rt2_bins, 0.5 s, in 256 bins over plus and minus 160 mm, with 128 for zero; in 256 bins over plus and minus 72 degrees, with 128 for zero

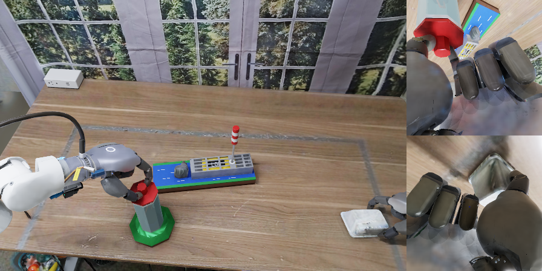R 424 -516 32, -1 22 -98, -100 0 1, 65, tips -66 -126 233, -68 -207 233, -27 -144 133, -6 -146 124, 10 -148 125. L 415 129 202, -8 -25 -97, 96 -28 -1, 18, tips -59 150 221, -60 180 222, -29 150 123, -9 152 120, 9 156 115. Camera 20 -27 878, 65 1 -76, 2 -100 0

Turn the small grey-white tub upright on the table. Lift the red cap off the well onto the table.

0 130 128 192 126 127 129 197 128 128 128 128 128 128 128 128 128 128 128 128 128 128 128 123 97 149 128 128 128 255 128 128 128 128 128 128 128 128 128 128 128 128 128 128 128
